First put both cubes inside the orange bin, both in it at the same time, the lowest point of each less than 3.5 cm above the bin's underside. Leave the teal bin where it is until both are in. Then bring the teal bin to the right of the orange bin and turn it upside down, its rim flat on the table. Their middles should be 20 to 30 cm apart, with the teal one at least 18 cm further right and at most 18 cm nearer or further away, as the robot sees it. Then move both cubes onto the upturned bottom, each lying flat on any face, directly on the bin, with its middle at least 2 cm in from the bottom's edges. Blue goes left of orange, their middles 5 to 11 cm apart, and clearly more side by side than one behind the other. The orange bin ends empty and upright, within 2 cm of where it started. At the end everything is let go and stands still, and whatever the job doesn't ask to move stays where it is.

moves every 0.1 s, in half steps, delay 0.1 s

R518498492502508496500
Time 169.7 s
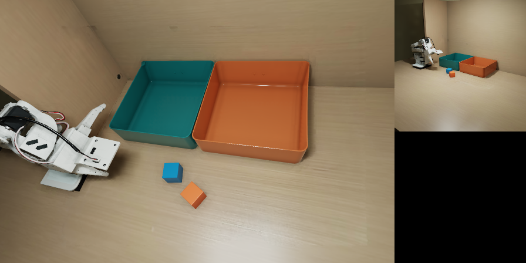C556 R439588291542589484468498405115

R535498484505516493500
R550498478506520490490
R561500473507522488490
R567502469509524489480
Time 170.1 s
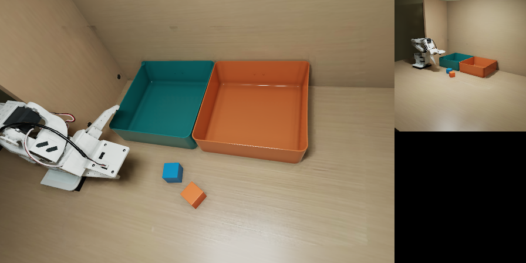C556 R447587288547587483460504408110

R570504466510526487485
R579508461511528485469
R586510460511526485476
R571510464508522486471
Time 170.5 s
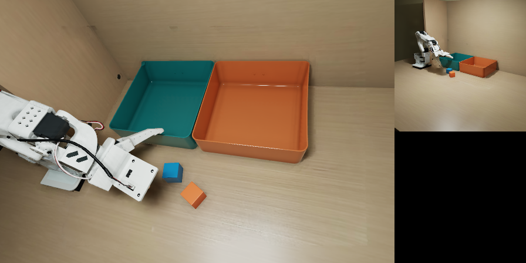C556 R464587282553582480446515417080

R553510472506516490484
R525506480504510495491
R506504490
R499504493
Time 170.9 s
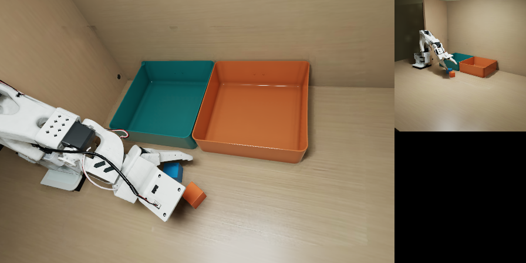C556 R473588279557580479441522423058

R499504493
R499502493
R499502493
R500502496
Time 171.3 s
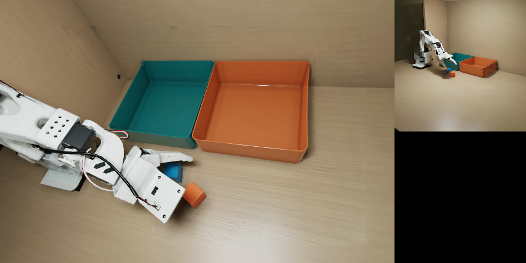C556 R473588278556580479440522423058

hold
hold
hold
hold
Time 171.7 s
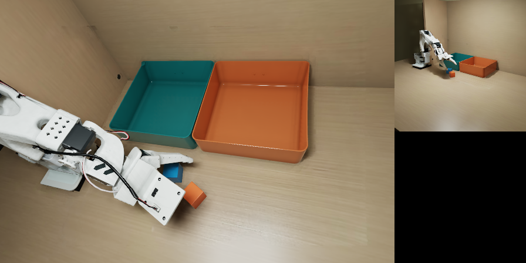C556 R473589278556580478439522423058

R503510497
R507522494
R508530492502502501500
R510532491
R509530493
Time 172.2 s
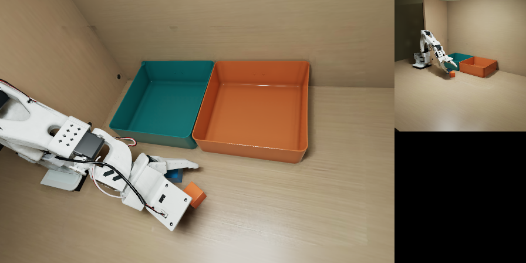C556 R475593276556580478439522424058

R507526494
R504512495500500500460
R501504498499500502460
R500500500500500500460
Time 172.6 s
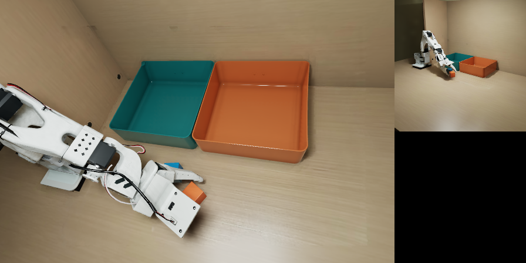C556 R476597275556580477438522424039

R499502502500500500471
R499500502500500500471
R497502501501500503471
hold
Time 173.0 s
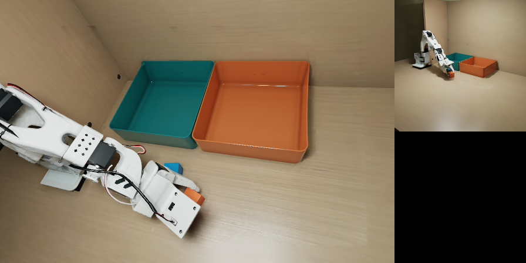C556 R476597275557579477438522424030

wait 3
R499478502
R501454503498498499490
R517422522495488491490
R531402539493478486490
R546412567492466484490
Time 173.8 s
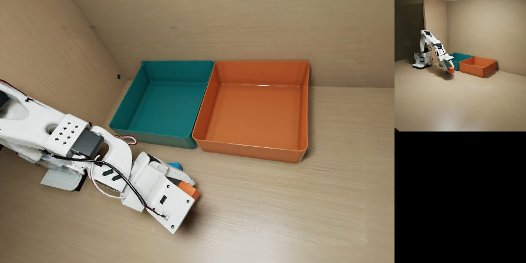C556 R477587277557579478440522423030

R556432588492456484490
R560460601495454487490
R562478606495456487490
R560502607496458494490
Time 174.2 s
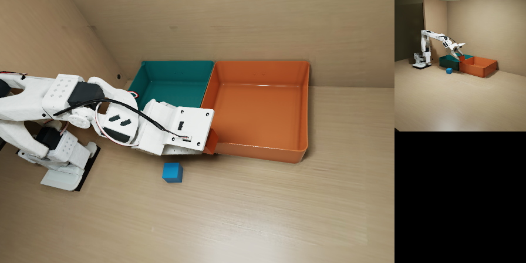C556 R489574294571570492466524409030

R560506605497460492490
R555532581498470495490
R548554561497480497490
R541568537498488499490
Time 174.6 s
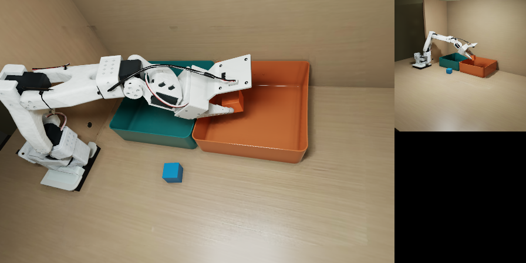C556 R500579311573568507487524404030

R533568529499492497490
R525554519499494497490
R516540518499494497490
R514522514499494497490
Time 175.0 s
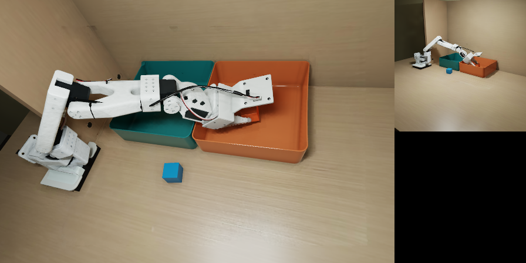C556 R506592315572569509490523403030

R511516515
R505508513
R499502513
R498500504500498500521
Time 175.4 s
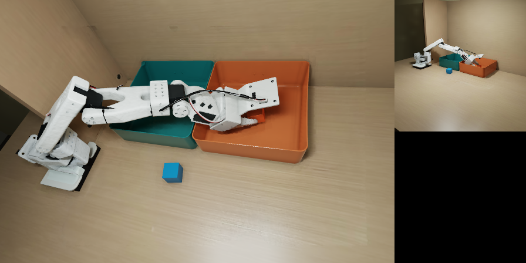C556 R509594315574567510492524403030

R499498497500500500521
R498500499500500500518
hold
R498502506
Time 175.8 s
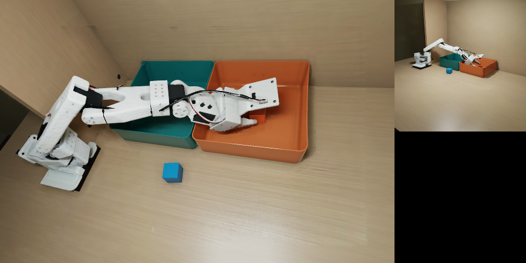C556 R509595315573567510491524403049

R498500506
R498498504
hold
hold
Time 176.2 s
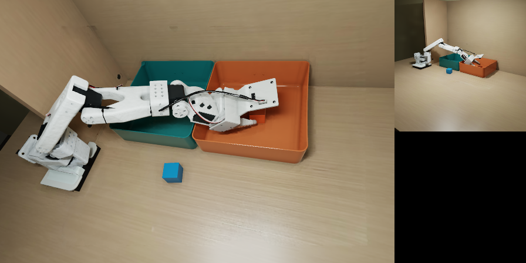C556 R508595315573567510491524403049

hold
hold
R493486497
R487468495
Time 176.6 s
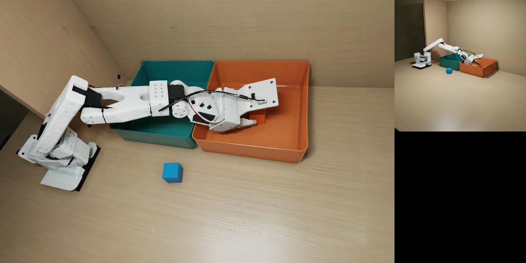C556 R508595315573568510491523403049

R477438493498502499500
R466422488
R452422476494502504500
R439436464490502509500
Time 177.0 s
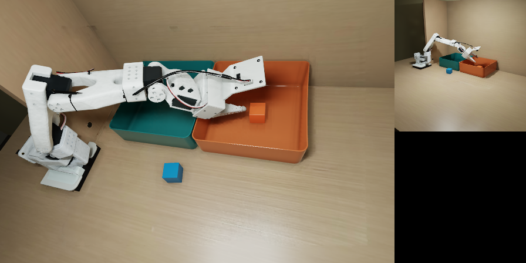C556 R503581315574566510492523403049

R426468443485504515500
R417494433481504520500
R411508426479504526500
R413508427481506525500
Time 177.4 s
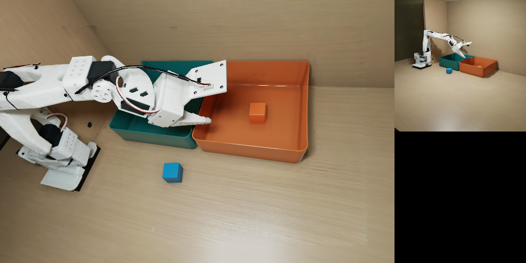C556 R487575303567575500489510401049

R412508429484510524505
R412510431487512527505
R425540447490508524505
R439566464492504520500
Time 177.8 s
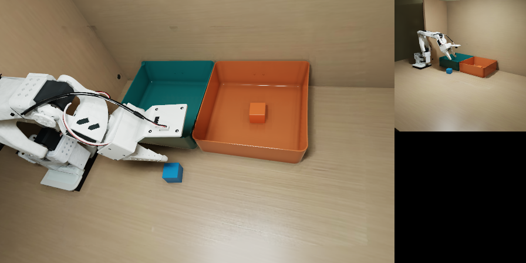C556 R470578289552584488483496401054

R467566486496498514500
R491548501498496504500
R498528506
R497512503
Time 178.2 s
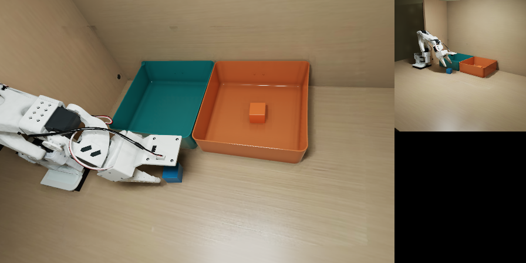C556 R464588286548587485483492402055

hold
hold
hold
R506518500
R513532501
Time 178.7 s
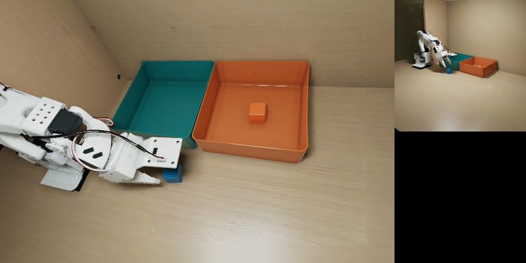C556 R464590286547587485484492402055

R513538501501498503500
R513536501
R508520501500496500460
R506504502498498499460
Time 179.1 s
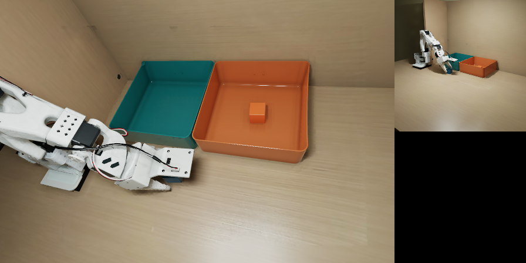C556 R466597285545588486484493402050

R506498502499498497460
R503498503500498500471
R503498503500498500471
R503498503500498500471
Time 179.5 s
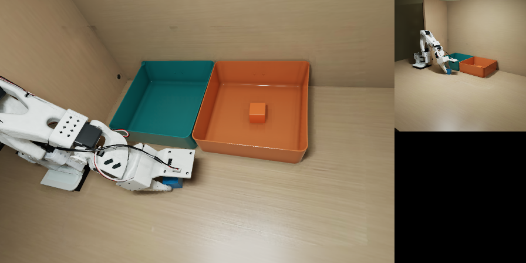C556 R466597285545588486484492402030

R504498500
hold
hold
hold
